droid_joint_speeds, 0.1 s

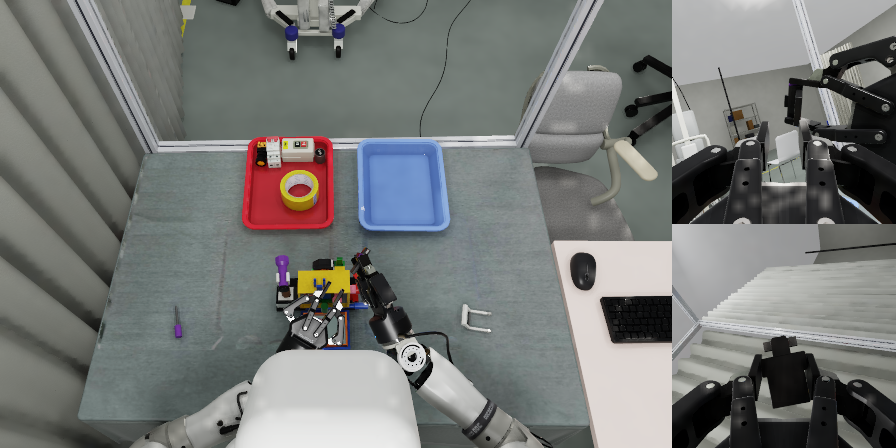R joints -18 -25 47 -108 -27 -20 -22, 430 -71 361, 79 43 44, 36 25 -90, 42. L joints -17 19 -59 -113 -93 32 -4, 378 -18 334, 80 -50 34, -42 -86 -28, 27. Camera -14 -23 1292, 49 0 -87, 1 -100 0

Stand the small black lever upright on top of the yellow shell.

[0.00, -0.02, -0.01, -0.02, -0.01, 0.02, 0.00, 1.00, -0.03, -0.02, -0.03, -0.01, -0.05, -0.02, -0.03, 0.70]
